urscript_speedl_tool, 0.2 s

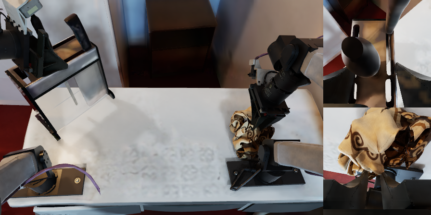R 287 555 327, -17 98 1, 98 17 7, 21. L -251 392 416, 60 47 65, 74 -2 -67, 72. Camera 653, 2 82 57, 100 -3 0

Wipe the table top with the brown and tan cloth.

speedl(in_tool([-0.018, -0.061, 0.011, -0.01, 0.04, -0.01]), a=5) # right
rq_move(255) # right
speedl(in_tool([0.000, 0.000, 0.000, 0.00, 0.00, 0.00]), a=5) # left
rq_move(84) # left
